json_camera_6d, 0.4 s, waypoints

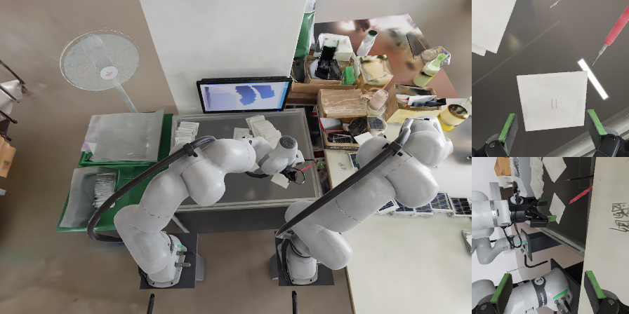R 545 38 1155, -88 25 41, 48 39 79, 91. L 235 106 1325, 7 49 87, 86 41 -30, 91. Camera 1246, -1 -46 -89
{"right": {"position": [0.545, 0.038, 1.155], "rotation": [-0.035, -0.885, 0.464, 0.476, 0.393, 0.787], "gripper": 0.091}, "left": {"position": [0.235, 0.106, 1.325], "rotation": [0.499, -0.773, 0.392, 0.864, 0.408, -0.295], "gripper": 0.091}}

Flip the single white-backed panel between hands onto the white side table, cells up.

{"right": {"position": [0.545, 0.038, 1.155], "rotation": [-0.035, -0.885, 0.465, 0.477, 0.394, 0.785], "gripper": 0.091}, "left": {"position": [0.239, 0.115, 1.347], "rotation": [0.498, -0.771, 0.397, 0.864, 0.404, -0.300], "gripper": 0.091}}
